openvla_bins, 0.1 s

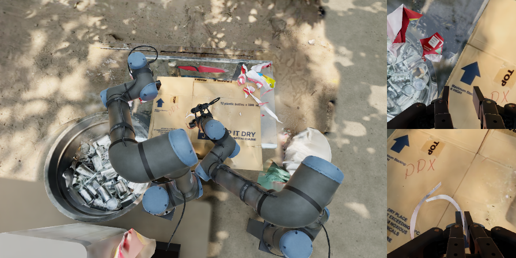R 21 -57 1223, -23 -21 95, 91 -39 13, 6. L -228 -188 1229, 1 30 96, 94 -34 10, 32. Camera 1246, 0 -29 -96

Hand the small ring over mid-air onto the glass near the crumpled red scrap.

122 126 126 131 124 117 0 128 128 128 128 128 128 93
